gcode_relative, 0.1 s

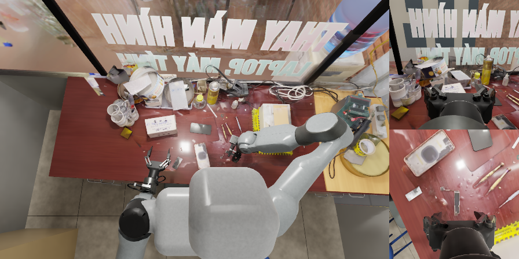R 308 -218 64, 1 1 -100, 91 -41 0, 89. L 300 205 243, 96 -15 -25, -15 -99 2, 89. Camera 64 28 1342, 29 0 -96, 0 -100 0

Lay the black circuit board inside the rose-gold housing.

G4 P0
